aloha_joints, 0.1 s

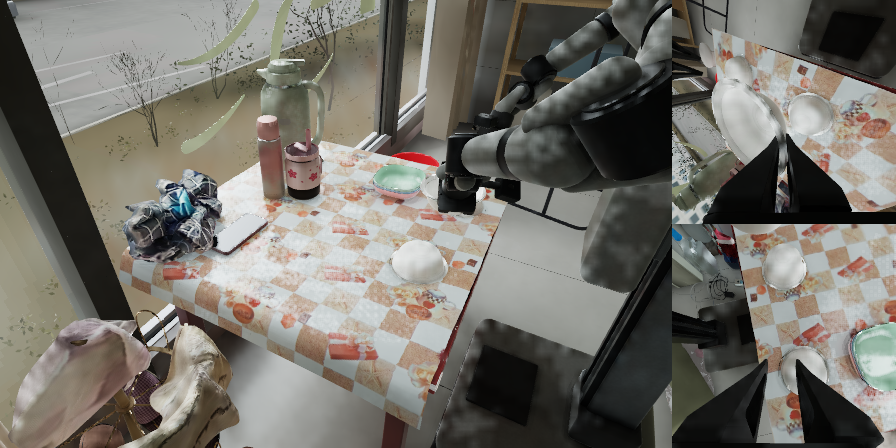R joints -38 98 -66 -132 28 7 -37, 287 -202 161, 9 55 -83, 97 -22 -5, 33. L joints -60 75 -85 -131 -41 -18 -29, 284 68 191, 12 -52 -85, -28 80 -53, 7. Camera 130 821 673, 40 -71 -58, -87 -49 0
[-1.052, 1.302, -1.484, -2.282, -0.709, -0.314, -0.510, 0.08, -0.666, 1.716, -1.150, -2.305, 0.482, 0.131, -0.641, 0.37]

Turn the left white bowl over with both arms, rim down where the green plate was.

[-1.053, 1.301, -1.484, -2.281, -0.709, -0.316, -0.510, 0.07, -0.681, 1.739, -1.178, -2.388, 0.324, 0.113, -0.577, 0.38]
